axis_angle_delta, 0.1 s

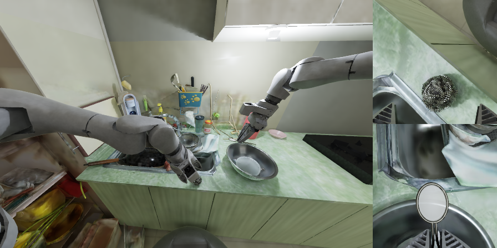R 513 -284 183, 8 28 -96, 98 -19 3, 9. L 368 -9 86, 24 -33 -91, -47 78 -41, 83. Base. Camera 43 27 554, 87 -1 -49, -1 -100 0

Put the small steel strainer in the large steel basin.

right position: -2.4 -4.4 -9.6; rotation: -0.24 0.56 -0.79 3.5; gripper: 0.2
left position: 0.0 0.0 -0.1; rotation: -0.46 -0.39 -0.80 0.1; gripper: 8.5
base: 0.0 0.0 -0.1
